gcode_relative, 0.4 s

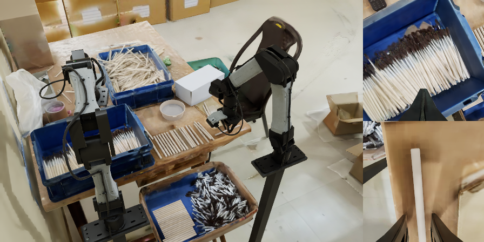R 258 -255 14, -4 -2 -100, 100 4 -4, 26. L 314 268 271, 36 -17 -91, -43 -90 0, 0. Camera -587 363 981, 68 -31 -67, -42 -91 0

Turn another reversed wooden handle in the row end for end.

T1 G91 G1 X1.9 Y0.7 Z2.9 A0.2 B-0.4 C0.1 S0.0
